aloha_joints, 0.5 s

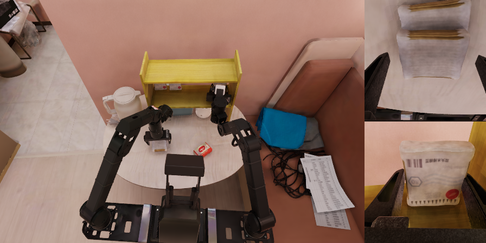R joints 22 130 -73 -64 -28 -2, 585 -186 211, 99 -12 2, -12 -99 0, 63. L joints -31 132 -105 59 -1 -38, 346 108 48, 1 -1 -100, 11 -99 1, 99. Camera -182 -47 1010, 57 4 -82, 4 -100 -2
[-0.538, 2.305, -1.836, 1.023, -0.022, -0.661, 0.99, 0.390, 2.268, -1.270, -1.117, -0.488, -0.042, 0.63]

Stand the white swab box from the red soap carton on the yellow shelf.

[-0.541, 2.308, -1.801, 0.987, -0.022, -0.662, 1.00, 0.369, 2.323, -1.384, -1.056, -0.465, -0.030, 0.22]
